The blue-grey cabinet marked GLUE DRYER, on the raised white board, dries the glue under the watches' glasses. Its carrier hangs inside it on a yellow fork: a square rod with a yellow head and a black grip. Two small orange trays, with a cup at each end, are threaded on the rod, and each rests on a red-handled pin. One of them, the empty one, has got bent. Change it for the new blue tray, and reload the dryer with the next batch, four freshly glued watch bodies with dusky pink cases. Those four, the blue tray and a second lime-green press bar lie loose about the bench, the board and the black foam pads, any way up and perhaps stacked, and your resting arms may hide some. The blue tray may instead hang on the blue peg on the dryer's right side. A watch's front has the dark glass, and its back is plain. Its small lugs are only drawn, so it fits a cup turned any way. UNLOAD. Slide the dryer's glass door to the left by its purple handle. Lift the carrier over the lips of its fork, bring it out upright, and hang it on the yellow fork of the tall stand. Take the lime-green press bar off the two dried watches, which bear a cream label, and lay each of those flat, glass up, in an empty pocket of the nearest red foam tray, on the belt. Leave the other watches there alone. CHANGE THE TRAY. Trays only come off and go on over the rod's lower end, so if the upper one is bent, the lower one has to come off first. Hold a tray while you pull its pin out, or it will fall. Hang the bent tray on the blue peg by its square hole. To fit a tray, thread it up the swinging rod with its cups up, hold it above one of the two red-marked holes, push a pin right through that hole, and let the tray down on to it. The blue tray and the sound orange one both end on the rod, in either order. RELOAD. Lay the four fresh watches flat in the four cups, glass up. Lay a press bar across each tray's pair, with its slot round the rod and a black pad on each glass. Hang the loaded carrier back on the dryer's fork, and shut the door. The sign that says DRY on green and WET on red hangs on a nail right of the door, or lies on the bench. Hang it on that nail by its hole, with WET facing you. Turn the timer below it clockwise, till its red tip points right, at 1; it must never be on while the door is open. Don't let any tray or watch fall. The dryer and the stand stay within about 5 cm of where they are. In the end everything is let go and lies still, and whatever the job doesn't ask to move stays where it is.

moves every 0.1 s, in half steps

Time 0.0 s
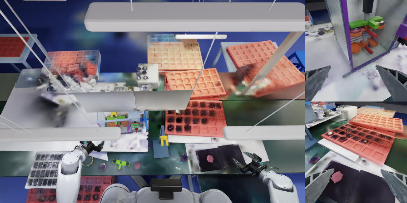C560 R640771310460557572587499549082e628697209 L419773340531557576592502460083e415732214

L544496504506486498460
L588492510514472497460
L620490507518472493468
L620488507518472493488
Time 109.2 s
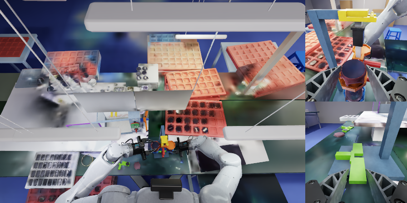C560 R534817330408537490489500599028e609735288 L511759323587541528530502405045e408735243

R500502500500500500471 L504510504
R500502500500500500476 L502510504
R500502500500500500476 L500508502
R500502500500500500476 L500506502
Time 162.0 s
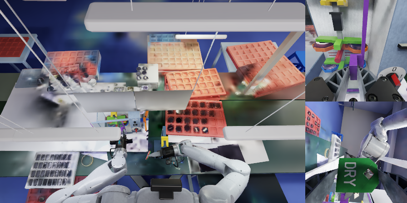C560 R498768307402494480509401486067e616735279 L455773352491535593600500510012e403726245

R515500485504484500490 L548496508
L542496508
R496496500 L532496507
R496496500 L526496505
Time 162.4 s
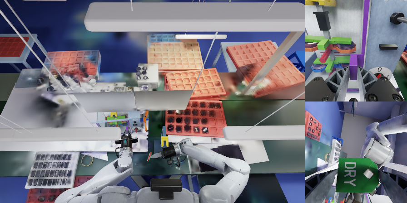C560 R500768305404494473510402486067e616734280 L464773353491535593599500510012e408736246

R496496500 L516496505
R496496500 L510496504
L504496504
L504496504
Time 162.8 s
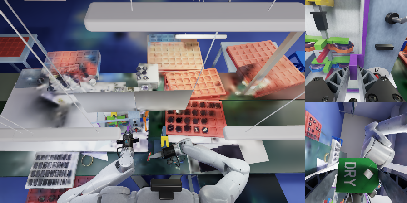C560 R500768305404494473510402485067e616734281 L465773353490535593599500511012e410738246

L504496504502500500525
L504496504502500500525
L504500500500500500518
L502502500
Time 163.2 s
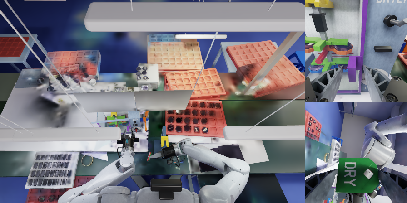C560 R500768305404494473510402485067e616734281 L466772354490534593599500511035e410739246

hold
hold
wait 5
L504486464502506500535
L509472428502512498535
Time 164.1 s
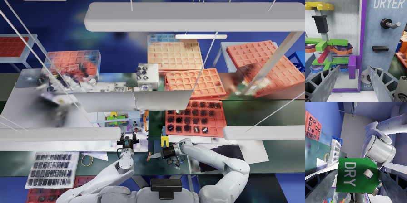C560 R500768305404494473510402485067e616734281 L467770349492533594600499508058e407733246

L515478431502540498520
L518484453506562498500
L510490460508568504500
L512494458508570504500
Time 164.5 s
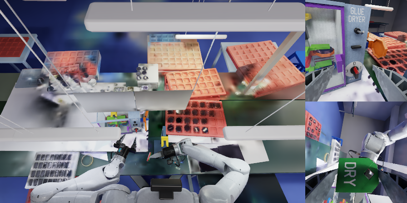C560 R500768305404494473510402485067e616734281 L472765339535526590594494465069e397699251

L512500458508568506500
L512504458508566504500
L514504459508566500500e509468524
L516504461508566500500e502502510
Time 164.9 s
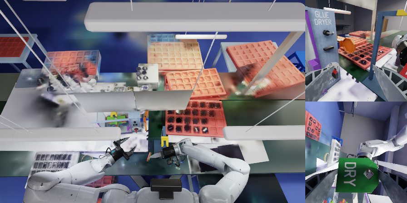C560 R500768305404494473510402485067e616734281 L477765329575521562564498423069e399687258

L520504463510566500500
L522504465510564496500
L521504469510558496500
L511498488508532494500
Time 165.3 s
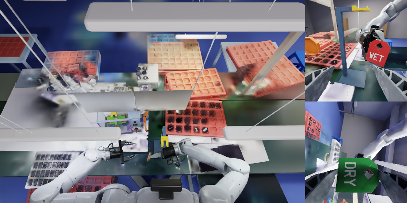C560 R500768305404494473510402485067e616734281 L482768319595520523523502403069e398707249

L516488497510534490500
L527500469510558494500
L535494476512562491500
L533496475512558493500
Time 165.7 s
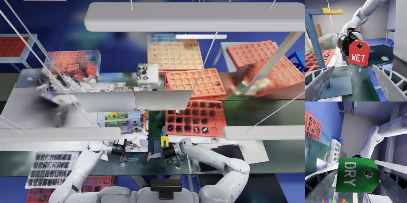C560 R500768305404494473510402485067e616734281 L487768311597515483482507402069e405730251

L529498479510550494500
L518498491506526496500
L508496502502506498500e501496520
Le496490508
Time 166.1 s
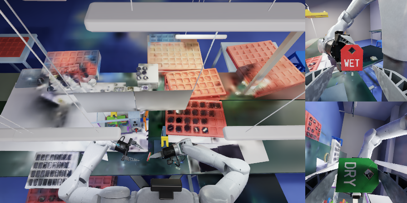C560 R500768305404494473510402485067e616734281 L490768310594514468466510406069e409736259

L496502500
hold
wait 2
L520506499
L542510496500498496500
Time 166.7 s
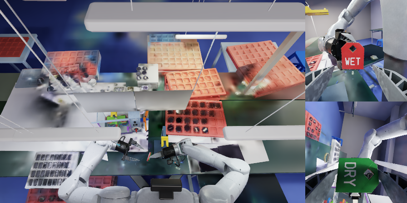C560 R500768305404494473510402485067e616734281 L491769310594515469467510406069e409736260

L551506488500500494500
L543506486e500496508
L533504487e493486512
L523504489
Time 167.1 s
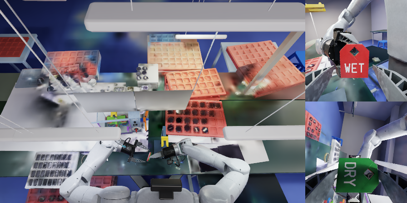C560 R500768305404494473510402485067e616734281 L500770308594512469468511406069e410737261

L516502493
L512500495
L508498496500500498460
L506498496500500498460e492484508
